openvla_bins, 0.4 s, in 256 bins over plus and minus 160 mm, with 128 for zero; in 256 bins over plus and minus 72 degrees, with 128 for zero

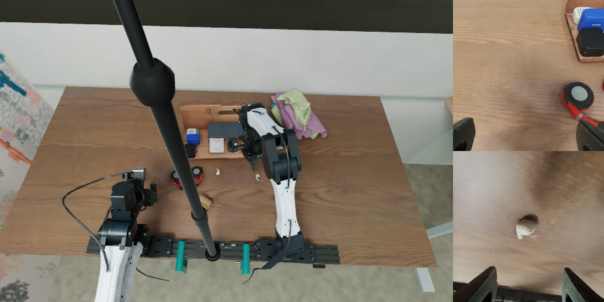R 128 60 1044, 17 80 57, 92 -34 20, 45. L -289 113 915, 1 -44 90, 100 3 0, 72. Camera 1001, 1 -49 -87

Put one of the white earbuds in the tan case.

128 129 129 128 128 128 123 128 128 128 128 128 128 203
